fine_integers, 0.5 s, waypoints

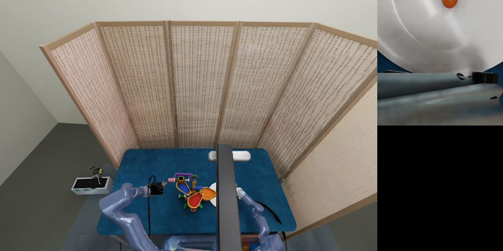R 532 -223 22, 21 -15 -97, 58 82 0, 68, tips -37 70 135, -34 156 133, -28 83 92, -42 84 79, -72 97 93. L 406 249 277, 48 -86 15, 43 9 -90, 29, tips 17 82 123, 15 133 126, 15 85 84, 29 85 71, 58 99 87. Camera -56 73 1302, 70 4 -72, 5 -100 0
53226,-22320,2200,8774,27515,-1181,6761,-3707,7035,13541,-3446,15640,13282,-2780,8341,9200,-4192,8407,7858,-7163,9748,9263,40616,24941,27661,-615,16909,-17551,2865,1697,8184,12325,1460,13274,12645,1493,8480,8430,2919,8505,7106,5785,9880,8731

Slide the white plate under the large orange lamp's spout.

51081,-21399,2579,8767,27501,-1323,7379,-3706,7049,13536,-3444,15606,13286,-2779,8340,9197,-4192,8407,7857,-7162,9746,9262,40606,24933,27654,-641,16931,-17533,3395,1688,8222,12304,1457,13250,12639,1493,8480,8429,2917,8504,7101,5781,9873,8724
